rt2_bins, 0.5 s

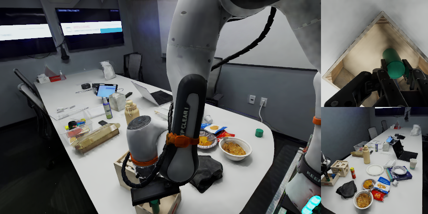R 371 318 58, -2 0 -100, 47 88 -1, 29. Camera 42 499 615, 71 -56 -43, -65 -76 -10

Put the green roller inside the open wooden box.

0 128 128 128 128 128 128 242
